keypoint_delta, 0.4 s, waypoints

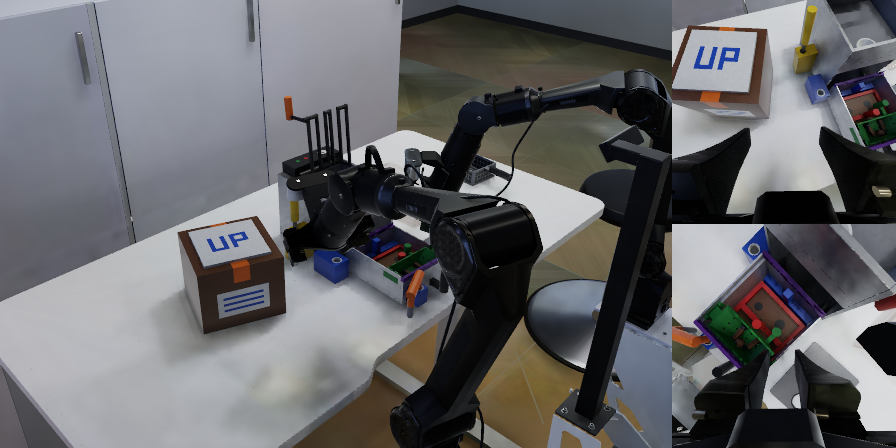R 171 659 1101, -33 94 -1, 4 2 100, 29. L -26 610 924, -26 82 52, 90 0 44, 81. Camera 762, 0 52 86, 100 0 0

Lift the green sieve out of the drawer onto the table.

R491495486496500501498498510 L500500500504500502496500498
